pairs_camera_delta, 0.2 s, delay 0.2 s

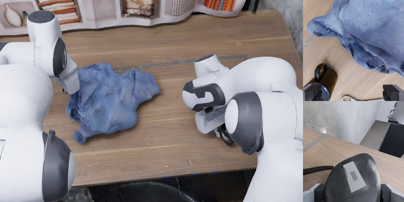R 275 102 1168, 35 87 36, -85 45 -26, 59. L -316 -62 1074, -9 57 82, 75 58 -32, 76. Camera 1127, 0 -47 -88

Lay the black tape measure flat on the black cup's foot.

R: position x=-45 y=-24 z=-60 rotation rx=-0.7 ry=+6.7 rz=+11.4 grip=-41 | L: position x=+41 y=+35 z=-33 rotation rx=+7.2 ry=+4.8 rz=-3.4 grip=+1
